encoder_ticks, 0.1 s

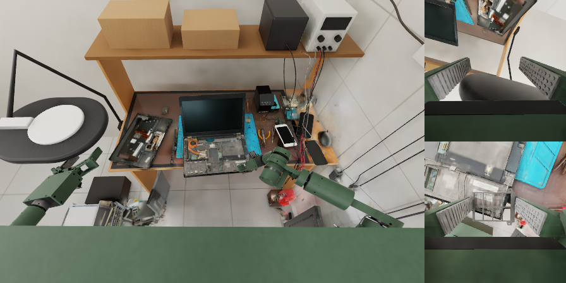R joints 125 -86 26 71 20 -67 -144, 535 -179 31, 34 14 -93, 39 -92 0, 79. L joints -58 -15 157 -140 83 80 48, 447 435 303, 93 -1 -36, -10 96 -28, 85. Torso joints 319. Base. Camera 117 0 866, 56 0 -83, 0 -100 1
3466,1066,2347,2852,2273,1281,406,79,1389,1880,3834,452,2987,2955,2594,85,319,0,0,2048

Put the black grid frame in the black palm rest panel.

3497,1065,2356,2862,2307,1252,375,75,1389,1880,3834,452,2987,2954,2594,85,319,0,0,2047
